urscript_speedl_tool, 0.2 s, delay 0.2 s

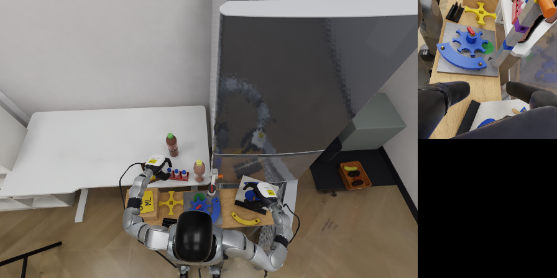R 218 1151 380, -73 66 16, -4 -27 96, 46, tips -19 92 191, -20 151 199, -18 100 111, -38 101 108, -57 105 101. L -195 1194 532, 55 84 5, 8 -12 99, 35, tips 10 97 191, 12 148 197, 12 102 112, 31 108 109, 50 113 101. Camera 1278, 2 85 53, 100 -2 0

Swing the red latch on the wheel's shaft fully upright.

speedl(in_tool([0.000, 0.000, 0.000, 0.00, 0.00, 0.00]), a=5) # right
rq_move(131) # right
set_thumb([0.000, 0.000, 0.000]) # right
set_index([0.000, 0.000, 0.000]) # right
set_middle([0.000, 0.000, 0.000]) # right
set_ring([0.000, 0.000, 0.000]) # right
set_little([0.000, 0.000, 0.000]) # right
speedl(in_tool([-0.067, -0.112, -0.058, -0.06, 0.07, 0.45]), a=5) # left
rq_move(107) # left
set_thumb([0.000, 0.000, 0.000]) # left
set_index([0.000, 0.000, 0.000]) # left
set_middle([0.000, 0.000, 0.000]) # left
set_ring([0.000, 0.000, 0.000]) # left
set_little([0.000, 0.000, 0.000]) # left
